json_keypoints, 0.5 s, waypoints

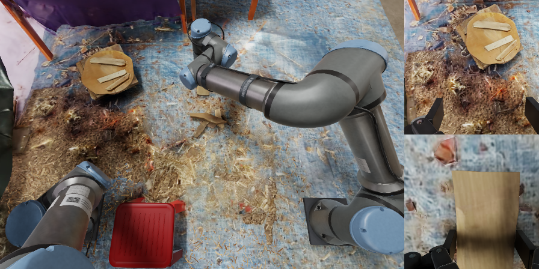R 643 7 19, 0 -3 -100, -3 -100 3, 67. L 370 542 472, 45 1 -89, 4 -100 1, 88. Camera 73 0 821, 33 1 -95, 2 -100 -1
{"right": {"points": [643.6, 11.0, 139.1, 644.2, 50.9, 17.9, 641.9, -35.9, 20.4]}, "left": {"points": [316.0, 541.2, 579.6, 372.0, 488.5, 472.9, 368.1, 595.9, 472.0]}}

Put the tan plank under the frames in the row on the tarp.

{"right": {"points": [642.8, 12.8, 131.3, 643.8, 57.8, 9.7, 641.2, -40.2, 13.0]}}
